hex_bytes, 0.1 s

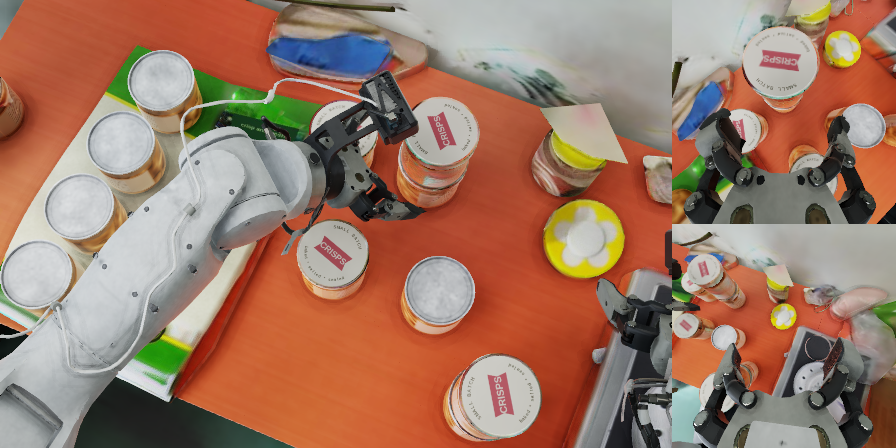R 321 797 186, 3 64 77, 100 0 -4, 120. L 66 912 356, 68 64 35, 46 0 -89, 119. Camera 1051, 0 95 30, 100 0 0

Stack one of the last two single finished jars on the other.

8008008008008008000006EF881734800800800000
